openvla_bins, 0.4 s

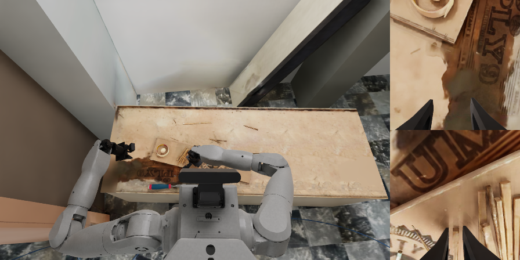R 4 216 1385, 2 43 90, -76 -58 29, 15. L -401 155 1298, 43 33 84, 15 89 -43, 39. Camera 1378, -1 -43 -90

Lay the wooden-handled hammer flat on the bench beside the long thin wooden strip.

168 108 98 124 137 159 42 128 128 128 128 128 128 116
